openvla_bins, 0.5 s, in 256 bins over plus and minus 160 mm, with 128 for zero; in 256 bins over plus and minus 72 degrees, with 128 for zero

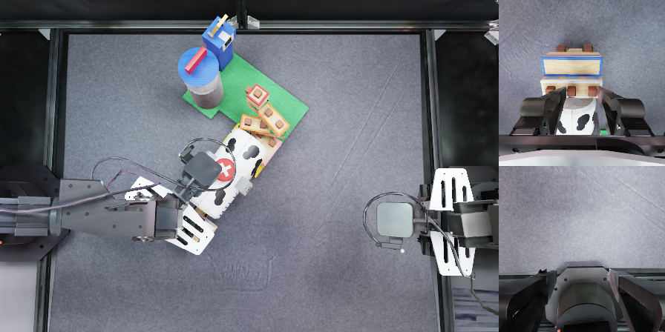R 294 91 645, 0 11 99, 1 -99 11, 52. L -128 92 701, 3 12 99, -80 -59 10, 45. Camera 844, 0 -12 -99

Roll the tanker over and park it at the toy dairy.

128 128 128 128 128 128 255 133 120 129 128 128 129 0
